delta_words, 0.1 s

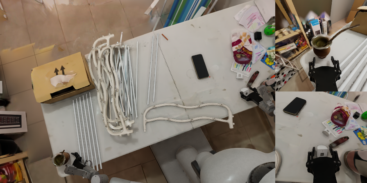R 721 1198 234, -25 68 69, 86 -18 48, 62. L -410 1196 -198, -82 47 33, 37 0 93, 70. Camera 1231, 0 98 19, 100 0 0

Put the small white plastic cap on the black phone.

R left 2 down 1 away 3 tipaway 0 close 37 L right 33 up 12 near 16 tipnear 2 cw 2 tipright 1 close 1
